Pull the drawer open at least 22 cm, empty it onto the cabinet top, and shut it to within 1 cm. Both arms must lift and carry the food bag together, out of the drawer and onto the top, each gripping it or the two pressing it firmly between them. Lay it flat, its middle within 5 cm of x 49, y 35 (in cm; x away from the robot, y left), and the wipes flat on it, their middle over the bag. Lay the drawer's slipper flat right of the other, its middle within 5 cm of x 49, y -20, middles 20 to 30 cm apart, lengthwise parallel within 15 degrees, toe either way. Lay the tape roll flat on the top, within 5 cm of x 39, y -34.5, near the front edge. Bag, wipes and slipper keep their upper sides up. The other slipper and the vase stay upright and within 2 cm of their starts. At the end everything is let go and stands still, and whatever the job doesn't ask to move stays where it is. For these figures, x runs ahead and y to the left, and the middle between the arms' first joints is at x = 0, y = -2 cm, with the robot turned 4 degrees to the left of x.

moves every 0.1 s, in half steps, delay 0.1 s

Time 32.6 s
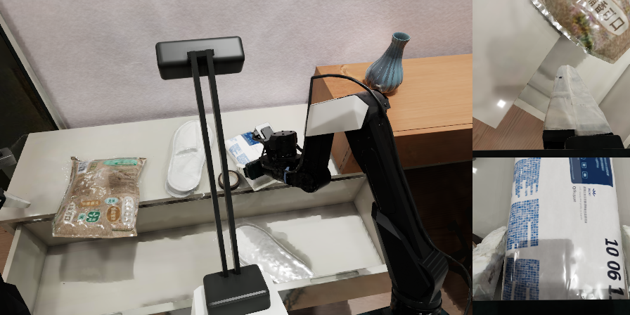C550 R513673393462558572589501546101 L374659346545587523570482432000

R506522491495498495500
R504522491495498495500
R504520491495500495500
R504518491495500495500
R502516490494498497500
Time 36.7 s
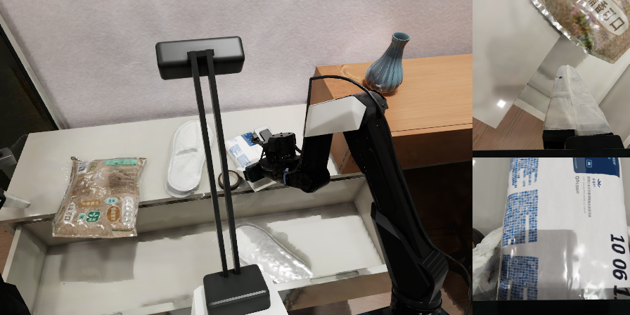C550 R514676392462561570588500547101 L374659346545587523570482432000

R500506498498500498480
R500506500498500498481
R500506498498500500481
R500498498
R500492498
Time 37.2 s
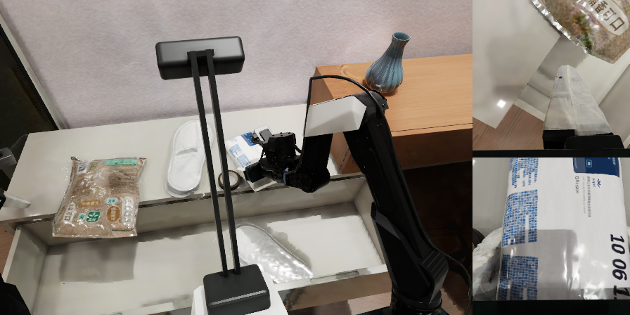C550 R514676392462561569588500548100 L374659346545587523570482432000

R500476500
R498458502
R497448506
R493438515509502506490
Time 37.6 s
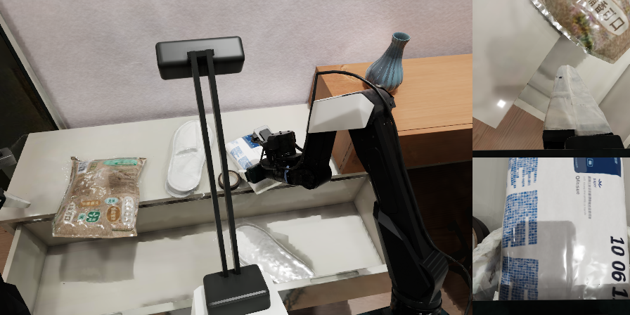C550 R515676389464567565587500549100 L374659346545587523570482432000

R489440524513504509490
R488442530516504511490
R488446532516504513490
R487448534516504513490
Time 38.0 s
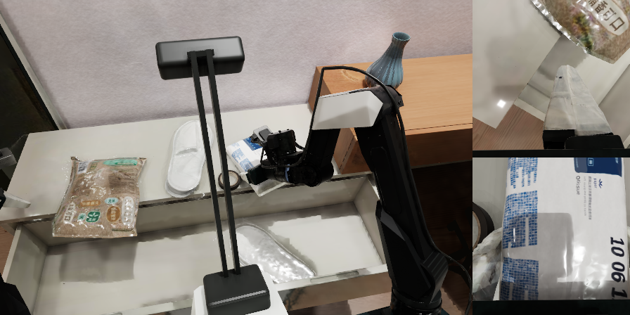C550 R516675387466570563587498549100 L374659346545587523570482432000

R487446534516506513490
R487448534516506513490
R488456528514504511490
R493474517509502508490
R495488505
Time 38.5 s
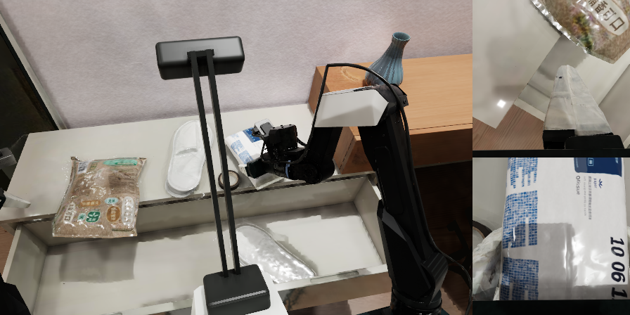C550 R515670391464564568588499548100 L374659346545587523570482432000

R499494504
R500496502
hold
hold
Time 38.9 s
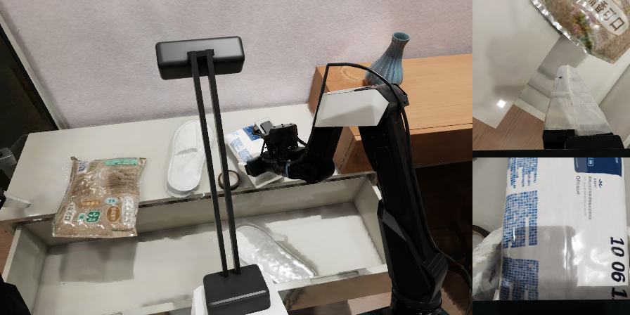C550 R515669391463563568588500547100 L374659346545587523570482432000

hold
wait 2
R496486499
R492470498
R476444495
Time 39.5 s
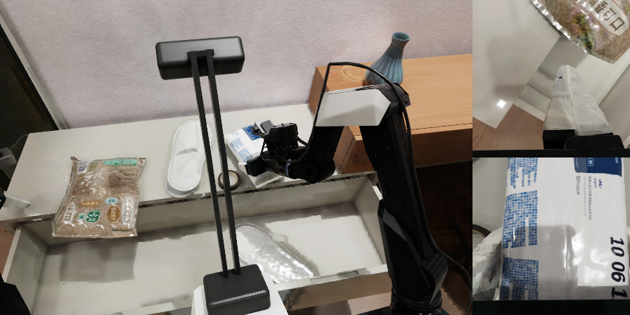C550 R514668391463564568588500548100 L374659346545587523570482432000

R465428493502496502490
R428442482503486505490
R401464475505478507490
R379490462505472507490
